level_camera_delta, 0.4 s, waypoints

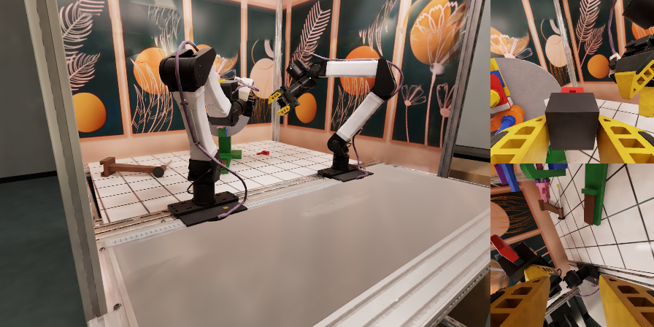R 118 69 1121, -80 57 -19, 59 81 -4, 45. L 7 40 1084, 32 -18 93, 94 21 -28, 38. Camera 328, 0 26 96, 100 0 0

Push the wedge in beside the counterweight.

R518553528550526520501 L488542562474467478489
